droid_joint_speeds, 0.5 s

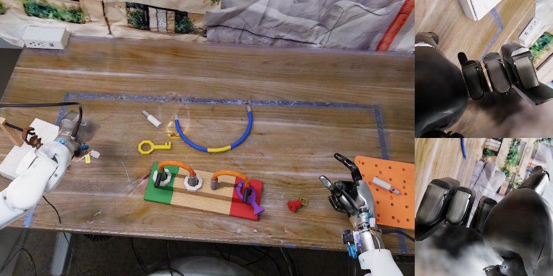R joints -91 -47 0 -102 51 23 2, 477 -302 168, 56 80 22, -80 46 38, 94, tips -13 -112 245, -14 -225 244, 9 -146 145, 33 -145 138, 48 -147 128. L joints 51 79 30 -120 49 21 -29, 545 355 102, 16 33 -93, 99 -6 14, 40, tips -39 145 233, -39 195 233, -13 155 133, 7 158 128, 24 168 121. Camera -8 -32 1105, 51 4 -86, 8 -100 0

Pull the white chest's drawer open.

[0.00, 0.00, 0.00, 0.00, 0.00, 0.00, 0.00, 0.00, 0.000, 0.000, 0.000, 0.000, 0.000, 0.000, 0.000, 0.000, 0.000, 0.000, 0.000, 0.000, 0.000, 0.000, 0.000, 0.06, -0.11, 0.14, -0.02, 0.87, -0.15, -0.36, 0.59, 0.000, 0.000, 0.000, 0.000, 0.000, 0.000, 0.000, 0.000, 0.000, 0.000, 0.000, 0.000, 0.000, 0.000, 0.000]
